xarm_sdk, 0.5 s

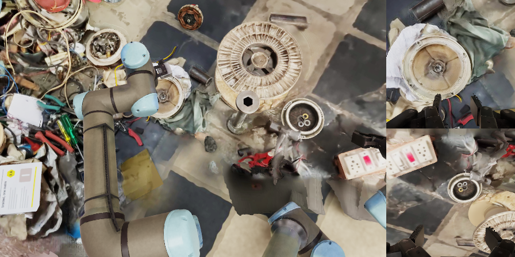R 372 -361 412, 47 1 -88, 0 100 1, 87. L 526 311 220, 0 0 -100, -90 -44 0, 44. Camera 155 101 1280, 23 5 -97, 7 -100 -4
right.set_servo_cartesian([371.9, -361.1, 411.8, 179.1, 27.9, 179.3])
right.set_gripper_position(844)
left.set_servo_cartesian([525.5, 311.5, 219.6, 179.9, 0.0, -63.6])
left.set_gripper_position(430)

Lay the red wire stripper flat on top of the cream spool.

right.set_gripper_position(850)
left.set_servo_cartesian([460.0, 443.1, 184.6, 179.6, 3.2, -46.4])
